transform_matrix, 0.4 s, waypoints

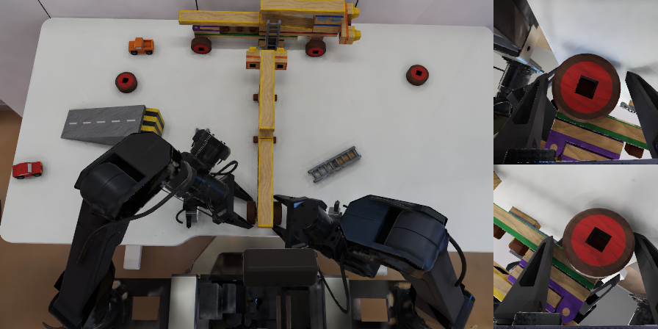R 199 -35 32, 47 55 -70, -84 2 -54, 67. L 202 26 26, -27 -72 -63, 92 0 -39, 66. Camera -1 33 954, 32 0 -95, 0 -100 0
right matrix: 0.283 -0.839 0.465 0.199 -0.837 0.021 0.547 -0.035 -0.468 -0.544 -0.696 0.032; gripper: 0.067
left matrix: -0.281 0.920 -0.272 0.202 0.689 -0.004 -0.725 0.026 -0.668 -0.391 -0.633 0.026; gripper: 0.066

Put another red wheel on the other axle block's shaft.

right matrix: 0.285 -0.843 0.457 0.188 -0.839 0.011 0.544 -0.068 -0.463 -0.538 -0.704 0.045
left matrix: -0.274 0.922 -0.275 0.207 0.684 -0.014 -0.729 0.048 -0.676 -0.388 -0.627 0.037; gripper: 0.067
